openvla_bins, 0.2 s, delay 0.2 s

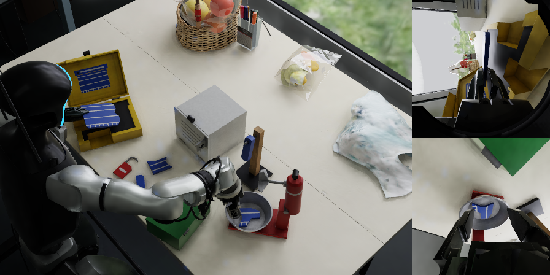R 69 165 1357, 20 55 81, -10 -81 57, 60. L -338 -67 1534, 92 -11 37, -20 69 70, 6. Camera 1200, 0 -65 -76

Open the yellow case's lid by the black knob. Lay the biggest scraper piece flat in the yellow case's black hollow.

128 128 129 128 127 128 187 127 128 128 128 127 128 0
